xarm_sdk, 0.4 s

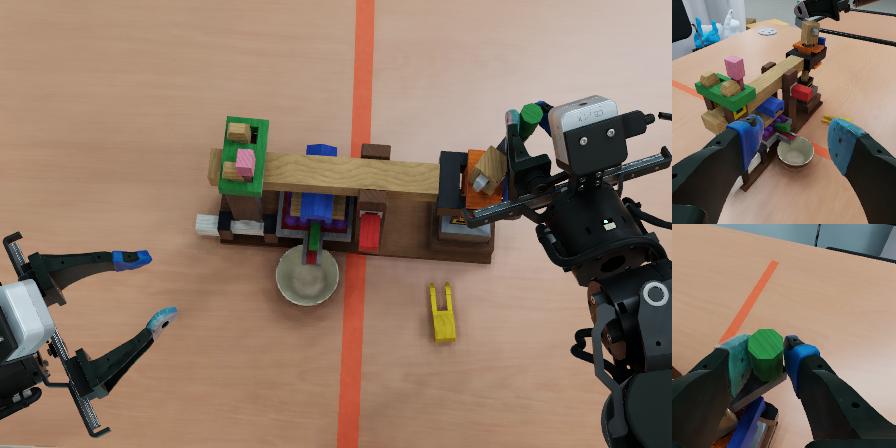R 354 -144 197, 89 31 -34, 33 -94 0, 17. L 202 151 202, 49 -87 -10, -87 -49 -4, 40. Camera 44 4 914, 29 1 -96, 3 -100 0
right.set_servo_cartesian([354.0, -143.6, 197.0, -179.5, -69.9, 19.0])
right.set_gripper_position(154)
left.set_servo_cartesian([202.1, 151.1, 202.0, -156.7, -84.1, -83.7])
left.set_gripper_position(366)

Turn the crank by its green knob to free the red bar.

right.set_servo_cartesian([321.2, -154.5, 195.8, -179.5, -70.2, 19.5])
right.set_gripper_position(128)
left.set_servo_cartesian([201.8, 150.8, 201.8, -157.2, -84.0, -83.3])
left.set_gripper_position(368)
